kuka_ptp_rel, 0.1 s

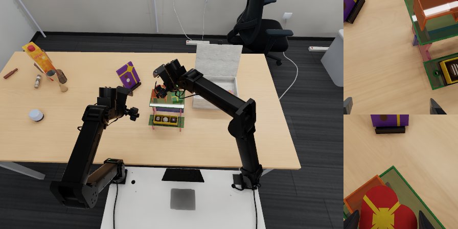R joints 48 121 117 -41 1 -3, 399 108 183, 45 51 -74, 75 -67 -1, 53. L joints -3 53 54 -49 10 12, 263 259 192, 61 -20 -76, -32 -95 -1, 70. Camera -189 31 905, 51 3 -86, 4 -100 -2

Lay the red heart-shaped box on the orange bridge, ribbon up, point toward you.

R: PTP_REL {A1 0.29, A2 0.59, A3 0.81, A4 -0.25, A5 -0.10, A6 -0.03}
R: GRIP(48.0)
L: GRIP(71.4)
